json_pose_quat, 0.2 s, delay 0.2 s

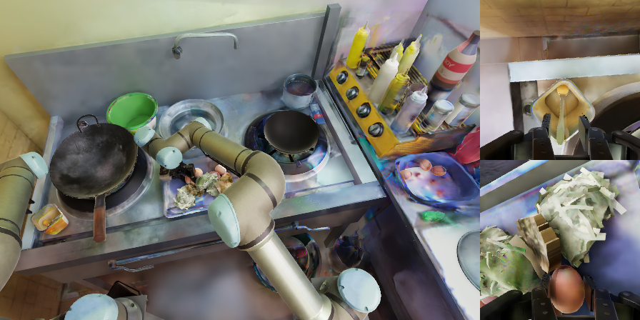R 522 143 30, -6 -34 -94, 15 93 -35, 41. L 380 688 173, -1 0 -100, 100 3 -1, 35. Camera -121 -46 1085, 56 -3 -83, -9 -100 -2
{"right": {"position": [0.522, 0.143, 0.030], "rotation": [0.015, -0.077, -0.981, 0.175], "gripper": 0.041}, "left": {"position": [0.380, 0.688, 0.173], "rotation": [0.004, -0.696, -0.718, 0.000], "gripper": 0.035}}

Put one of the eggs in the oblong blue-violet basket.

{"right": {"position": [0.531, 0.148, 0.050], "gripper": 0.039}, "left": {"position": [0.380, 0.688, 0.172], "gripper": 0.034}}
